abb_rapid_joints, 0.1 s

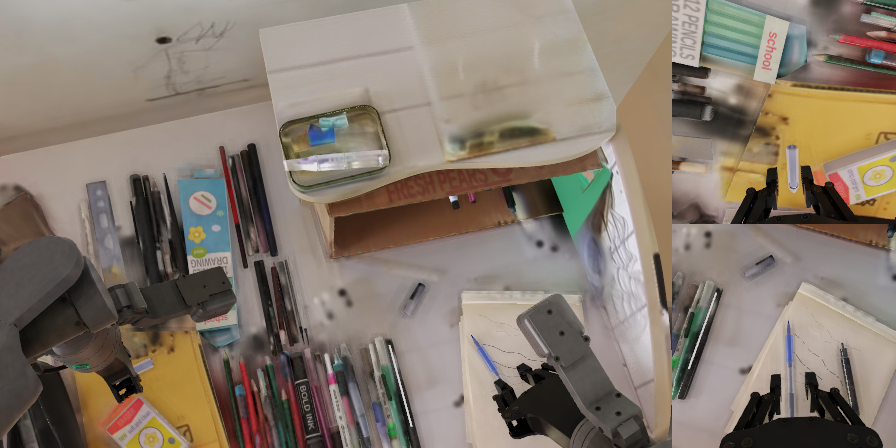R joints -38 3 -9 -124 -24 49 25, 271 -116 47, 51 27 -82, 46 -89 -1, 22. L joints -29 57 59 -103 8 61 -60, 322 287 32, 0 1 -100, -92 -38 -1, 22. Camera 150 80 905, 34 -3 -94, -8 -100 0
T_ROB_R: MoveAbsJ [-38.3,2.9,-9.4,-123.9,-23.9,48.6,25.4], vmax, fine, tool0;
T_ROB_R: g_MoveTo 22.2;
T_ROB_L: MoveAbsJ [-29.2,56.9,58.5,-102.7,8.1,60.7,-60.4], vmax, fine, tool0;
T_ROB_L: g_MoveTo 21.7;

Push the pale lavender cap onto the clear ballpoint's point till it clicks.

T_ROB_R: g_MoveTo 20.7;
T_ROB_L: MoveAbsJ [-28.8,56.5,58.5,-102.2,7.9,60.2,-60.1], vmax, fine, tool0;
T_ROB_L: g_MoveTo 21.0;
